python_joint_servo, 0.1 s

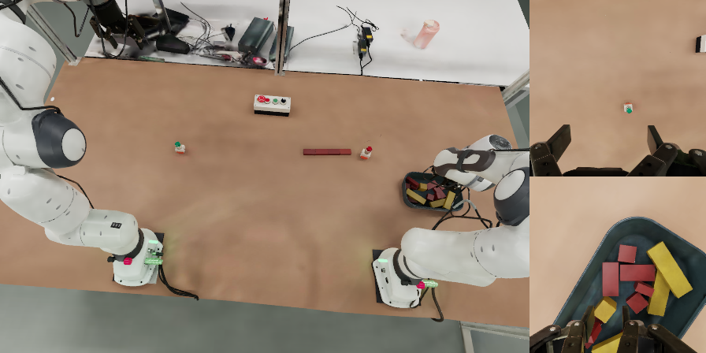R joints -18 -4 -9 -158 -2 156 35, 354 -704 89, 2 -3 -100, -86 -51 0, 36. L joints -1 6 -1 -80 -3 86 1, 584 515 483, 0 -8 -100, -3 -100 8, 88. Camera -141 14 1178, 39 1 -92, 8 -100 2
right.servo_j([-0.318, -0.076, -0.161, -2.766, -0.038, 2.718, 0.613])
right.gripper.move(0.036)
left.servo_j([-0.019, 0.110, -0.009, -1.399, -0.053, 1.497, 0.024])
left.gripper.move(0.088)

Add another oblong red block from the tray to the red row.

right.servo_j([-0.314, -0.002, -0.149, -2.768, -0.097, 2.815, 0.702])
right.gripper.move(0.037)
